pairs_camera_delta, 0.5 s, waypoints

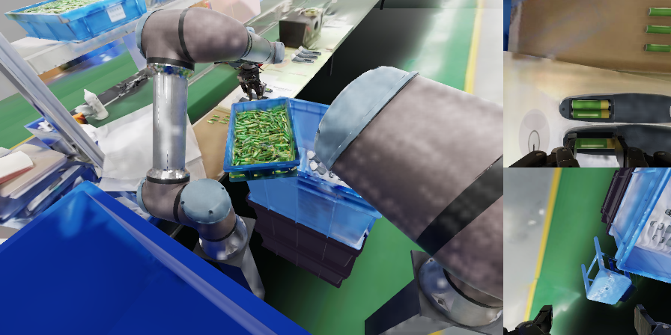R 593 -245 474, 24 26 93, -95 -12 28, 87. L 18 -347 1168, 14 67 73, -85 -29 44, 44. Camera 670, -14 -67 -73

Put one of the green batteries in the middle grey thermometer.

R: grip=+1 | L: position x=-1 y=+4 z=+2 rotation rx=+0.0 ry=+0.2 rz=+0.2 grip=-34
